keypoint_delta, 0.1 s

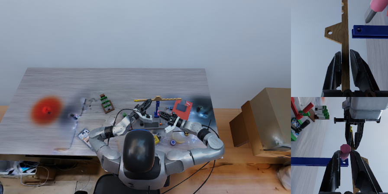R 64 837 370, -88 2 48, -1 -100 1, 14. L 9 808 433, 69 1 72, 1 100 -2, 13. Camera 1049, -2 87 50, 100 2 0

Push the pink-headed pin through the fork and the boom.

R499498501500484499500512499 L502497499500484499500509498
